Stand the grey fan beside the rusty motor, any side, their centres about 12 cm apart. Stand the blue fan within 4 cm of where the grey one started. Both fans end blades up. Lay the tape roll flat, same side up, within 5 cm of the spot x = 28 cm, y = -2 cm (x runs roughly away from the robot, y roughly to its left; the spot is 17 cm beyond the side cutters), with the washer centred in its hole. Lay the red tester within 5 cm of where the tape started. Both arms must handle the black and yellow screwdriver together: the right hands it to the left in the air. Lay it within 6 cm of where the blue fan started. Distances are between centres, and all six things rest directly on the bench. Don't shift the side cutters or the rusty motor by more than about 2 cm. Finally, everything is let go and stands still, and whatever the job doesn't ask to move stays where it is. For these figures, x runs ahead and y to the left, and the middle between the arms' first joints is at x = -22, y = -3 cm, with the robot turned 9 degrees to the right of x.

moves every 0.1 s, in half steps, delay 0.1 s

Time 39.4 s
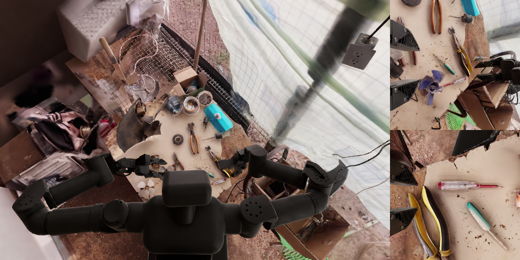C567 R556829327489599489470507595035e618725281 L466796319576564511513501401047e361719258

R581490581497502488500
R571492572499502490500
R547494549500502494500
R530496532500502496500e496510506
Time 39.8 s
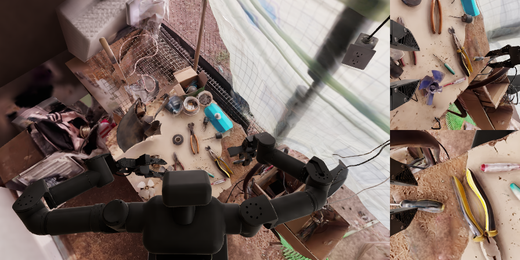C567 R573827342497599487473511596035e617724284 L466796319576564511513501401047e361719258

R511498515e498510502
R502502504
hold
hold
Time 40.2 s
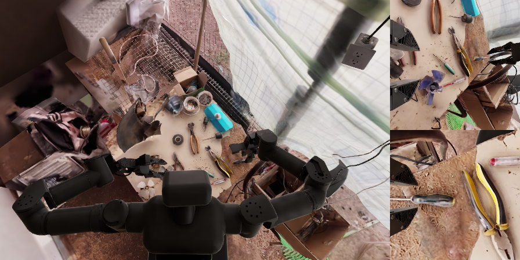C567 R575827344497599487473512596035e617725285 L466796319576564511513501401047e361719258

hold
R500510498
R500520498500498500500
R500538494
R499550492
R499544490
